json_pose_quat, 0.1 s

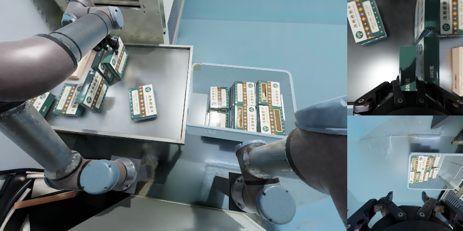R 371 -684 333, 50 -3 -87, 3 100 -1, 88. L 662 492 139, 0 0 -100, 1 100 0, 46. Camera 73 8 766, 34 10 -94, 13 -99 -6
{"right": {"position": [0.371, -0.684, 0.333], "rotation": [0.257, 0.011, 0.966, -0.011], "gripper": 0.088}, "left": {"position": [0.662, 0.492, 0.139], "rotation": [0.002, 0.006, 1.000, 0.001], "gripper": 0.046}}

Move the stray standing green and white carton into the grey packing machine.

{"left": {"position": [0.661, 0.495, 0.131], "rotation": [0.001, 0.005, 1.000, 0.004], "gripper": 0.058}}
